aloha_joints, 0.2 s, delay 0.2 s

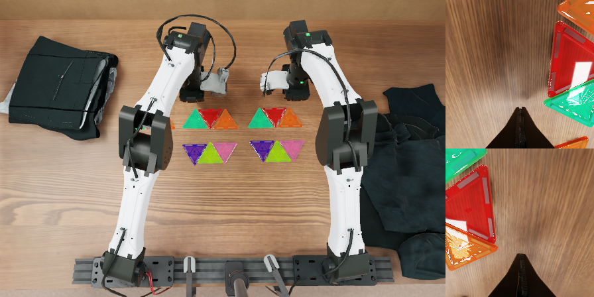R joints 9 146 128 -73 0 -82, 484 -177 28, 0 0 -100, 100 2 0, 3. L joints -17 151 138 -77 0 73, 483 106 27, 1 0 -100, -100 -1 -1, 3. Camera 26 28 899, 32 0 -95, -1 -100 0
[-0.301, 2.634, 2.409, -1.343, -0.004, 1.271, 0.04, 0.163, 2.543, 2.240, -1.270, -0.006, -1.440, 0.03]

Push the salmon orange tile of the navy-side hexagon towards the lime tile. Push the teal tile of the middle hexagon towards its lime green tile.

[-0.299, 2.621, 2.346, -1.309, -0.007, 1.270, 0.03, 0.152, 2.535, 2.188, -1.238, -0.006, -1.450, 0.02]
